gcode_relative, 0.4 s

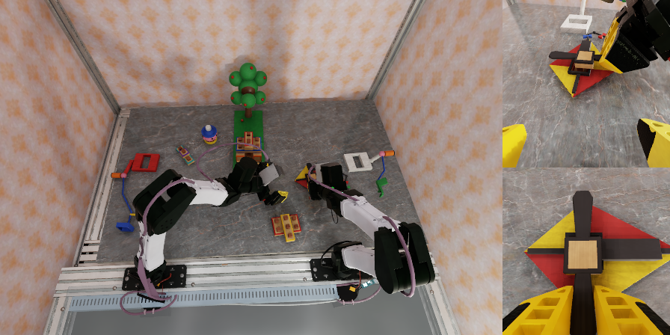R 288 -261 48, 63 7 -78, 11 -99 0, 18. L 289 -122 79, 25 -86 -44, -96 -28 -1, 92. Camera -175 4 956, 52 -3 -85, -5 -100 0

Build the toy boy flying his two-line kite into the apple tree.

T1 G91 G1 X-0.6 Y0.5 Z-4.4 A-0.1 B0.3 C0.1 S0.0
T2 G91 G1 X0.0 Y0.0 Z0.0 A0.0 B0.0 C0.0 S92.6
